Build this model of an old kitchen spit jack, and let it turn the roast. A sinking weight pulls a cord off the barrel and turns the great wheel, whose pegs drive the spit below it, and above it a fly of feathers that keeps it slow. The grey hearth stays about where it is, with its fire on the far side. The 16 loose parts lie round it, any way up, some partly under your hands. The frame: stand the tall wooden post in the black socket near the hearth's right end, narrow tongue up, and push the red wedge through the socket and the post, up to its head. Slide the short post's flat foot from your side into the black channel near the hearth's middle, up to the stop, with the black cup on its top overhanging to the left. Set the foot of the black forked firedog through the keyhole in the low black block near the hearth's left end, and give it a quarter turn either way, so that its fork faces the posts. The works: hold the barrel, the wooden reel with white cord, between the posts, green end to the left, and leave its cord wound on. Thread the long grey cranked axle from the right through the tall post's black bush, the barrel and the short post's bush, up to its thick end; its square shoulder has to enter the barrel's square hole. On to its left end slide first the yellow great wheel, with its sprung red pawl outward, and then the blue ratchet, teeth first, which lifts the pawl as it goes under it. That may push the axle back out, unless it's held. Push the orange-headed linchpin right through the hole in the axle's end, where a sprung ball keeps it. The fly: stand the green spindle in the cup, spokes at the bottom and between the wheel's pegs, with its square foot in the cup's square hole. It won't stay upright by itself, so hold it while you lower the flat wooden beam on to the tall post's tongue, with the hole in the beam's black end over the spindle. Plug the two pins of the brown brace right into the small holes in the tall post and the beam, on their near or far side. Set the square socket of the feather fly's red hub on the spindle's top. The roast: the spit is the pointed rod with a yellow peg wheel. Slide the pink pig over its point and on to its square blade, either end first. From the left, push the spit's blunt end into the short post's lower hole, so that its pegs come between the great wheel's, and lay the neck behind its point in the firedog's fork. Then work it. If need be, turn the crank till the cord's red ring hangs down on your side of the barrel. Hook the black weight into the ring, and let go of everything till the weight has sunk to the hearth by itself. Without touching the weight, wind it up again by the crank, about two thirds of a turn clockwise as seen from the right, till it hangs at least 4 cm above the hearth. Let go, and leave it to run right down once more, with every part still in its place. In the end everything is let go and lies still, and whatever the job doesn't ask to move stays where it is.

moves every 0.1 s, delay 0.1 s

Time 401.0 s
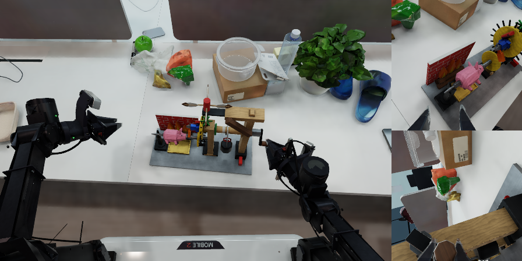C561 R545679337460530587496594466016 L436656344571551549567474431025

R499498500
R500498500
R500498501
R500498501
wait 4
R500499500500500500527
R500499500500500500527
R500500500500500500521
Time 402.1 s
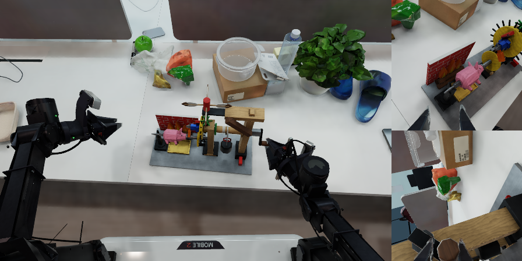C561 R545678337460529587495594467029 L436656344571551549567474431025

R500505499
R501508498497501499500
R501507498497501499500
R501506498
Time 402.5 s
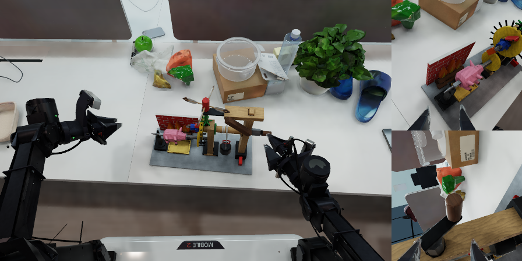C561 R545677337460527587495595468041 L436656344571551549567474431025

R506502491
R511499486
R511498485
R505501490
